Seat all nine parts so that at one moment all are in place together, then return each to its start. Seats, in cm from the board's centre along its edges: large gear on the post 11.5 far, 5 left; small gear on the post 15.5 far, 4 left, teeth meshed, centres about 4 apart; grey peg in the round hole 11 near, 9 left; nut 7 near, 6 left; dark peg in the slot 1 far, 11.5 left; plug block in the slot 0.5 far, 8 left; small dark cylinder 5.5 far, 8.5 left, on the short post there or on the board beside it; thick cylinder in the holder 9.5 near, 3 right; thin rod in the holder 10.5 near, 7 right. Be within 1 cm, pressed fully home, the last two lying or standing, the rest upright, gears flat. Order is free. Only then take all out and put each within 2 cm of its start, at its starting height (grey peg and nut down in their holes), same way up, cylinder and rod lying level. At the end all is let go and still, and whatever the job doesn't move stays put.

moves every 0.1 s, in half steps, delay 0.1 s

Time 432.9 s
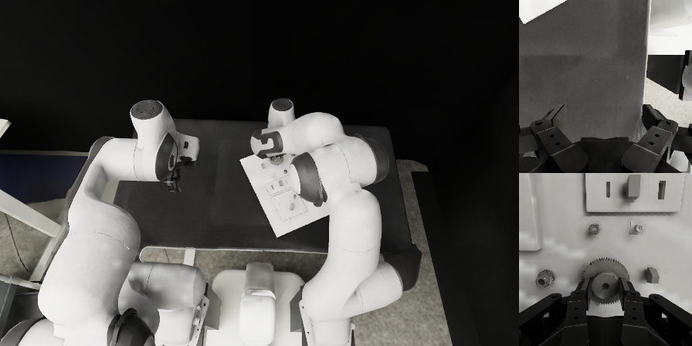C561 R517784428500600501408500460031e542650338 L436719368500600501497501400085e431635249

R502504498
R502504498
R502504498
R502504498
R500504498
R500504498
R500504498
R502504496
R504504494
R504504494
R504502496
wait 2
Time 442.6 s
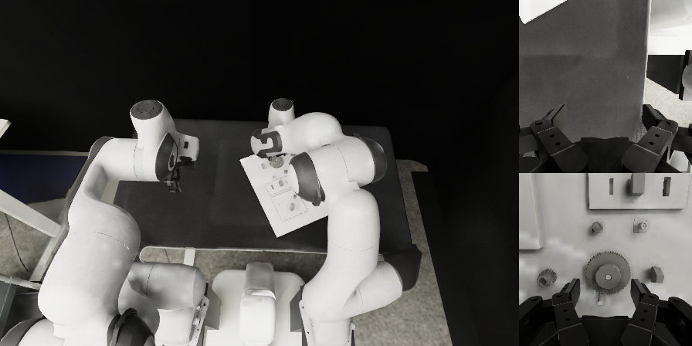C561 R519783430501600501408501461058e542651339 L436719368500600501497501400085e431635249

R620494547498498500484
R618512545
R575518529496496502500
R531522515494494502500
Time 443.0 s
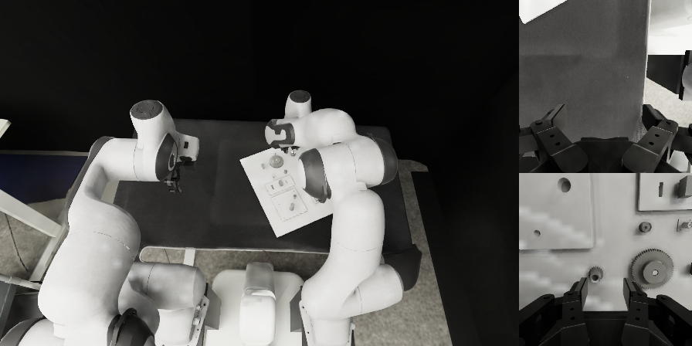C561 R537781437501600502407502463042e546651340 L436719368500600501497501400085e431635249

R498520504494492502500
R486516499494492502500
R486510499496492502500
R492508498496494502500
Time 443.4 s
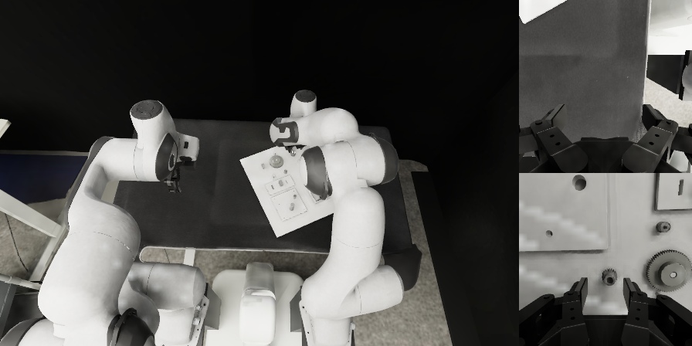C561 R537783438501600502407502462042e548652342 L436719368500600501497501400085e431635249

R494508498496494502500
R496508498496494502500
R496510498496494502500
R496510498496494502500
R496510498496494502500
R496510498496494502500
R496510500496492502500
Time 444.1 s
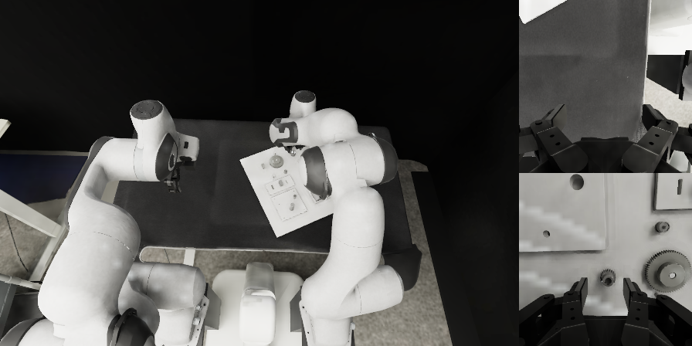C561 R537784438501600501408501462042e548653342 L436719368500600501497501400085e431635249

R496508500496494500500
R496508500
R498504500
hold
